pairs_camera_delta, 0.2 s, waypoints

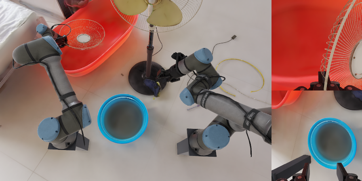R 146 -63 1016, -54 30 79, 84 29 46, 48. L -622 -415 1563, 23 11 97, 50 -87 -2, 3. Camera 1544, 1 -41 -91

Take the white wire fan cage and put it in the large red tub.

R: position x=+0 y=+0 z=+0 rotation rx=+0.1 ry=-0.1 rz=+0.0 grip=-1 | L: position x=+1 y=+62 z=+112 grip=-3
